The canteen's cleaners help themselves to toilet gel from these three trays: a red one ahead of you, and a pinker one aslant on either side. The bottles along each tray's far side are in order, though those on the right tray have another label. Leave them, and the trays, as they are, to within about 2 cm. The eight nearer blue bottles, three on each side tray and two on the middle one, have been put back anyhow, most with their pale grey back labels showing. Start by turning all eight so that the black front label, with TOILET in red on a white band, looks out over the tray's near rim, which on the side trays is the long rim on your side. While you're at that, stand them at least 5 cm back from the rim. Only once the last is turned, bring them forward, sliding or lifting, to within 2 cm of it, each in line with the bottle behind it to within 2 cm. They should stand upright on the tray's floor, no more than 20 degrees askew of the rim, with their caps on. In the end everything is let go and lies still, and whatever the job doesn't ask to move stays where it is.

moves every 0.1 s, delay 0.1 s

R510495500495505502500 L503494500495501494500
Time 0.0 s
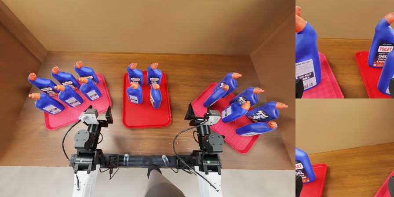C565 R563651314501499600599516499094 L441659315506508599600494495094

R519491500490510503500 L507487500491501488500
R526481498488513505500 L509477499488501483500
R529470497490515506500 L510468499490500481500
R531470496491516507495 L508468500490498480500
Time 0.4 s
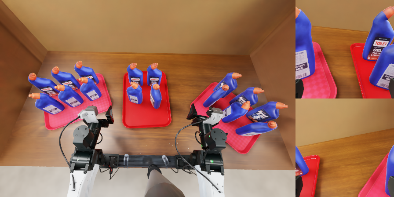C565 R568652314509514599598518489094 L443658314509521597598483494094

R530472496490516508495 L509470500489498480500
R530473495490516508500 L508470500488497480494
R530472495491516508500 L508469501488496480494
R530472494492516508500 L509469501488495481500
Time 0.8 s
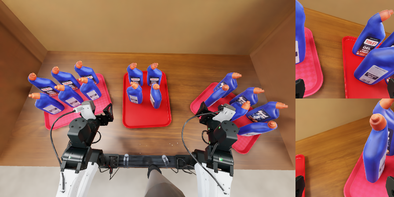C565 R577647312523532592592522469089 L447652313513536592594465500090

R529473493492516509500 L510470501488495481500
R529473497492516509500 L510470504488494482500
R530473501492515509500 L510470507488492482500
R533479504492516510494 L512475513487492483500
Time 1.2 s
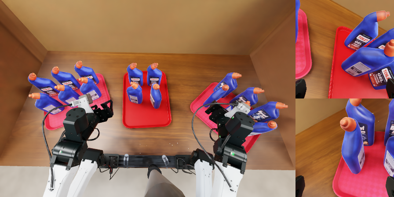C565 R587642309534548581583525450089 L450645313518550585587451511089

R535486505492516510494 L512480518487491484500
R535490504492516510500 L513487521486490485494
R535492503492516510500 L514492521486490486494
R537490502493516510500 L515493521486489486500
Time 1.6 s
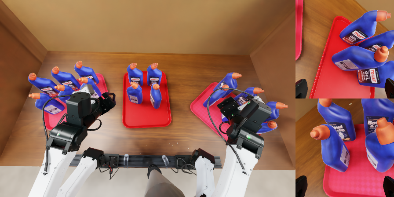C565 R598641310541563566569526432084 L455641317520562576578443526085

R538490500494517510500 L515493521486488487500
R539490498494517510495 L516492521487487488500
R538491497494517510495 L516493521487487489500
R539490496495517510500 L516492520487486489500
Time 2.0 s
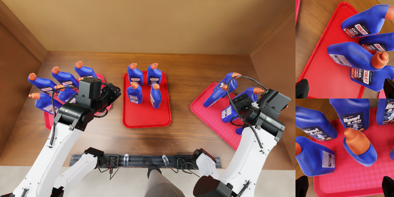C565 R611643309541577548551524418080 L461643324521575563569443545083

R540491494495517510500 L517492521487486490500
R541492492495518510500 L519494520486485491494
R541492491495518510500 L520494520487485492494
R541493489495518511500 L520495520487485493500
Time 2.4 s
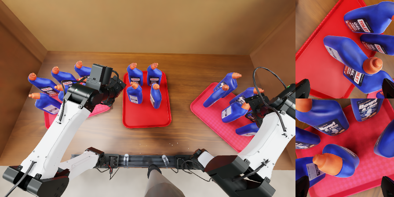C565 R623643305537587532531521407079 L468643329520584551558448563079

R541494487495518511500 L520495520487484494500
R541490485496518510494 L520496520487484495500
R540486484496518510494 L520496520488484496500
R530486490498513505500 L514496515493487497500
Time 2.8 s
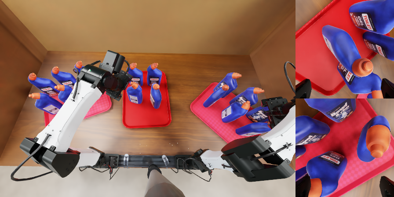C565 R635642299527595517509515402075 L474643334517591537547459578078

R527487492499511504500 L513493514494488498500
R522489490498510505500 L511490511494489499500
R525490489498510504500 L513490513495490499500
R522493491499509504500 L511493511496491499500
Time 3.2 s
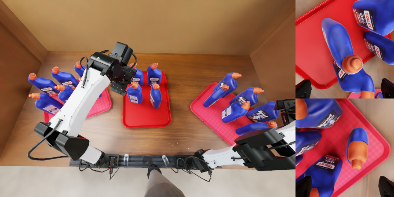C565 R643638294521597511496512401074 L479641337515594530538466586078

R515495495500506502500 L507496509498493499500
R510496498500504500500 L506495508497494500494
R506497500 L507495507496494501494
R505498501 L509496509497494500500
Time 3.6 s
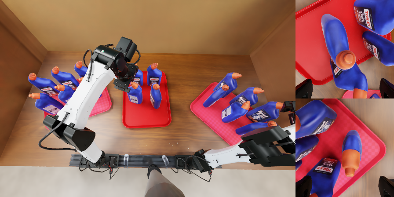C565 R646637292518598508490510401074 L481639338514596526533471590073

R505500500 L509497509497494500500
R504500500 L507497508497494501500
R504500500 L508496508497494501500
R503500500 L507498507497495501500
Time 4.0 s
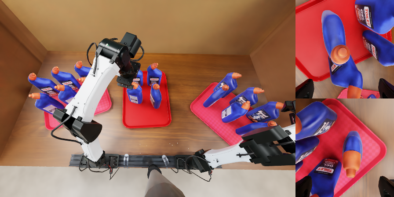C565 R647637293518598508490510401074 L484638340512597522529475592072

R502500499 L505500507499496500500
L502501505
L501501503
L501501502
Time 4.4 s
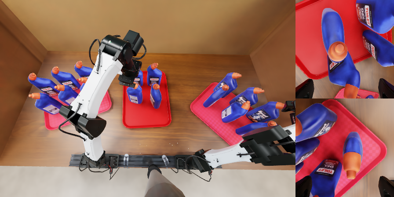C565 R647637293519598509489511401074 L485637341512597521526477594072

L501501502
L501501503
L500501502
hold
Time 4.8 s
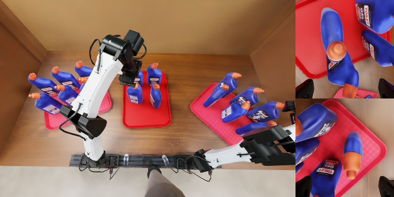C565 R647637293519598508489511401074 L486637341512597521525477594072

hold
hold
R500515498498500504494 L501515500495500503495
R499530497496501508494 L501530500490501506495
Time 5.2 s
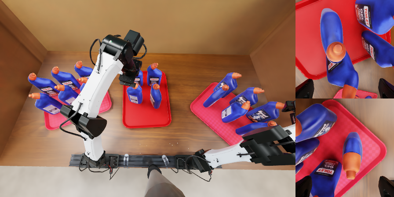C565 R647637292519598508489510401072 L485638341511597521525477594071

R499536497495501510500 L501535500488501506500
R498543498494500512500 L501539499487501506500
R498545498494500513500 L499540497487501506500
R497538497495500511500 L499535495489501506500
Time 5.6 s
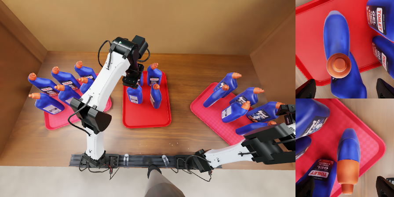C565 R648647292509600503487505401068 L486648342505599510526489596068

R498538498496500508500 L498537495491501505500
R498538499498500504500 L498537496493501503500
R496528499499500503460 L498527497496500502460
R493515497499500503460 L498514496497500501460
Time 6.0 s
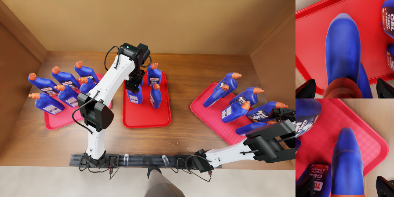C565 R648659292502600500487500401057 L486660341500600501527499596057

R495504498500500501460 L498505497499500500460
R496503499500500501463 L498504498499500500463
R496503499500500501464 L498504498499500500464
R496503499500500501464 L498504498499500500464
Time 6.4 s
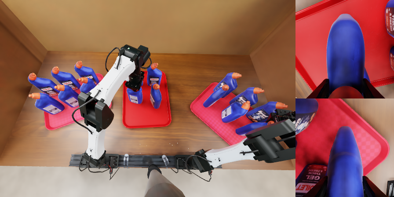C565 R648660291501600499487500401037 L486661341499600500527500596037

R496483499501500499490 L499484498502500498490
R496463499501500498490 L499464498506500497490
R489464509502493497490 L501464500507518497490
R487470522504486494490 L502467503508536497490
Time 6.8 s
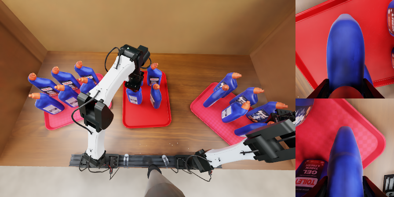C565 R645658290497600498487497401037 L485659340499600499528501596037

R491480521504474493490 L503475506508556498490
R492480516504464494490 L502478504507570499490
R497480508504449495490 L502479504507578500490
R498480504504437495490 L501480504507582500490
